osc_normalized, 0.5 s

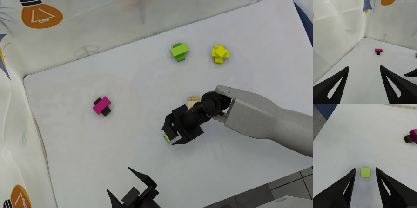R 391 108 49, -15 68 -72, 98 21 0, 52. L 310 286 171, 84 40 -37, 43 -90 0, 80. Camera 295 185 1251, 17 -6 -98, -35 -94 0

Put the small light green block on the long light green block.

[0.006, -0.007, -0.106, -0.003, 0.007, 0.034, -0.18, 0.000, 0.000, 0.000, 0.000, 0.000, 0.000, -0.78]
